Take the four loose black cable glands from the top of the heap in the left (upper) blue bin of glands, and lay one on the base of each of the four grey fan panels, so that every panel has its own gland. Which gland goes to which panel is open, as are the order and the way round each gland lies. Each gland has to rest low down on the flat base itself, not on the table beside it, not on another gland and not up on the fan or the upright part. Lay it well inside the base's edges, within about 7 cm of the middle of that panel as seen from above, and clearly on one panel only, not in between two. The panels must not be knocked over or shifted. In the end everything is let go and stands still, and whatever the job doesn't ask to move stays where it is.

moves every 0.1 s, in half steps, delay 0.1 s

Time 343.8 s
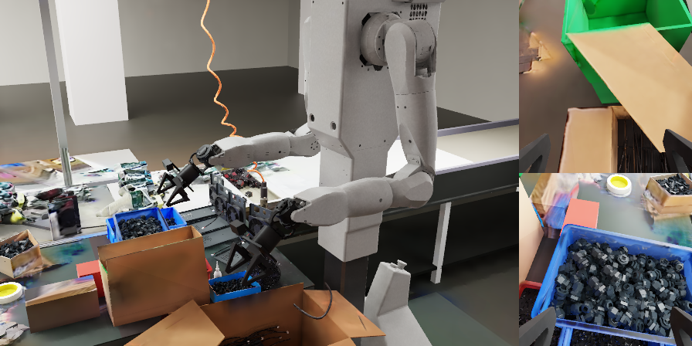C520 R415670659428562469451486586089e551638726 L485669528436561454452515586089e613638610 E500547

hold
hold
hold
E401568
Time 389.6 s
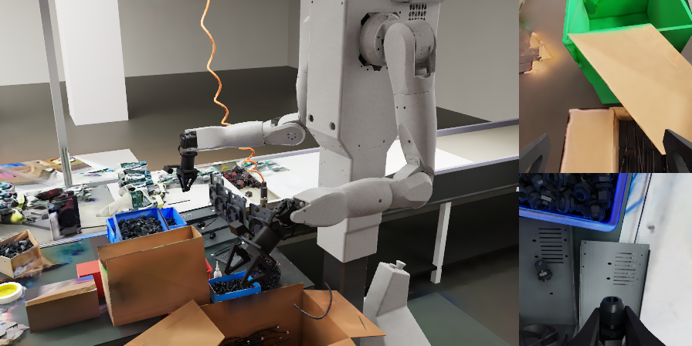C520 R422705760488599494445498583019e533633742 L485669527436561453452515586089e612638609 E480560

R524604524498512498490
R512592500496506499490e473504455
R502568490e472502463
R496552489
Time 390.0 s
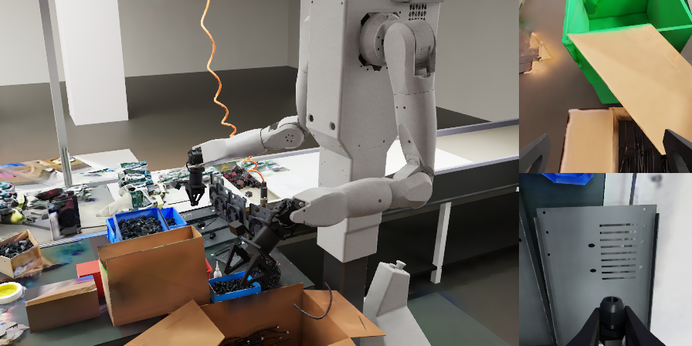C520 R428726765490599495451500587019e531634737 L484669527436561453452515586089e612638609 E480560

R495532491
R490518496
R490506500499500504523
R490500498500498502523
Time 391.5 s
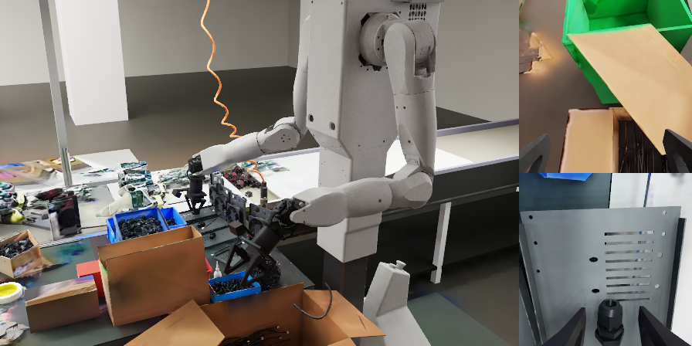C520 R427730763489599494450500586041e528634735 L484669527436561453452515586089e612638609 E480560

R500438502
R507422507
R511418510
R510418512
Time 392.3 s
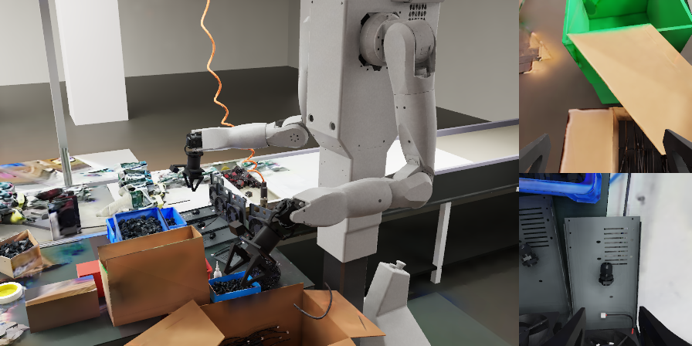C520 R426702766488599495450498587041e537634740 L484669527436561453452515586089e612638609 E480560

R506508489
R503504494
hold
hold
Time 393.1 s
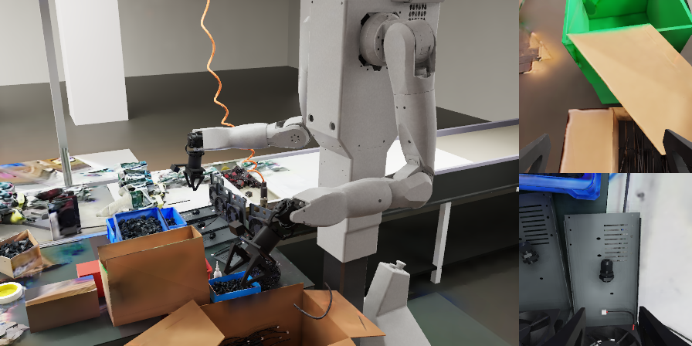C520 R427702765488599495450499587041e537635739 L484669527436561454452515586089e612638609 E480560

hold
hold
hold
hold
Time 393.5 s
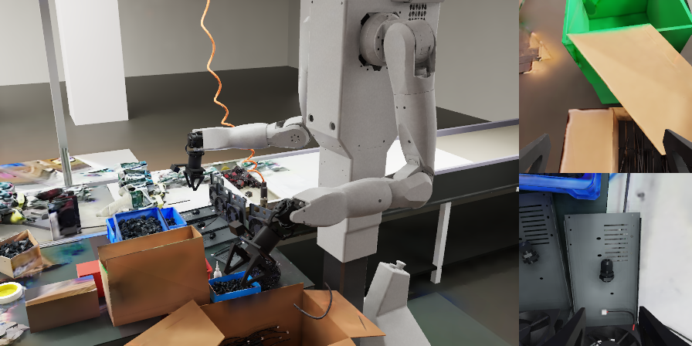C520 R427703765488599494450499587041e537635739 L484669527436561454452515586089e612638609 E480560

hold
hold
hold
hold
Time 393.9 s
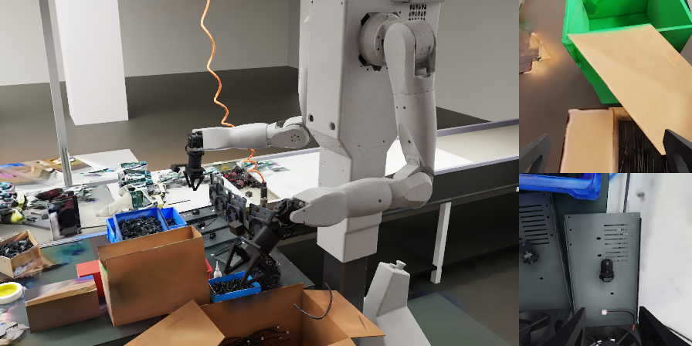C520 R427703765488599494450499587041e537635739 L484669527436561454452515586089e612638609 E480560

done
